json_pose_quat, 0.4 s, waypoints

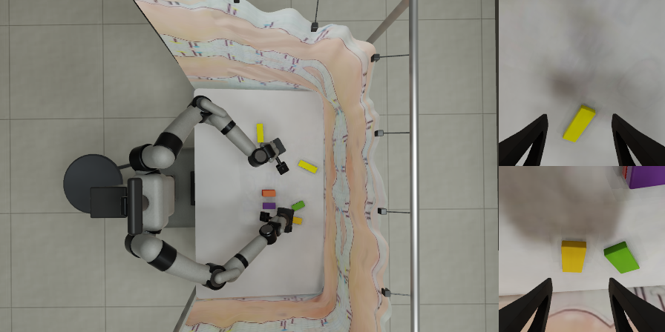R 537 -107 62, 41 -4 -91, 12 99 1, 52. L 449 195 107, 0 0 -100, -86 -50 0, 59. Camera 373 119 1991, -1 1 -100, 100 0 -1
{"right": {"position": [0.537, -0.107, 0.062], "rotation": [0.211, 0.062, 0.976, -0.007], "gripper": 0.052}, "left": {"position": [0.449, 0.195, 0.107], "rotation": [0.002, 0.867, -0.498, -0.002], "gripper": 0.059}}

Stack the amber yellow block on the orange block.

{"right": {"position": [0.543, -0.122, 0.046], "rotation": [0.217, 0.066, 0.974, -0.013], "gripper": 0.053}, "left": {"position": [0.450, 0.195, 0.107]}}
